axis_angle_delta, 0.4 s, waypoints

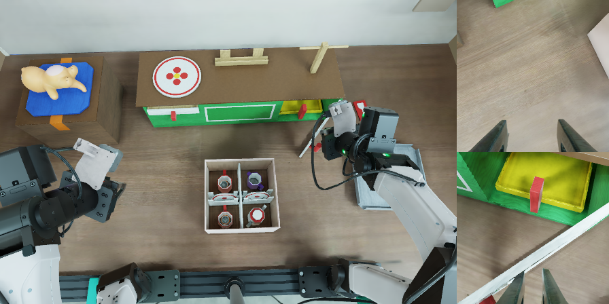R 367 -246 119, 65 18 -74, 29 -96 1, 9. L 212 262 231, 46 -20 -87, -40 -92 0, 34. Camera 68 28 791, 35 -1 -94, -3 -100 0

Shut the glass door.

right position: 2.3 3.5 -0.9; rotation: 0.02 0.21 -0.98 9.9; gripper: 0.9
left position: 0.0 0.0 0.0; rotation: -0.21 -0.94 -0.27 0.1; gripper: 3.4
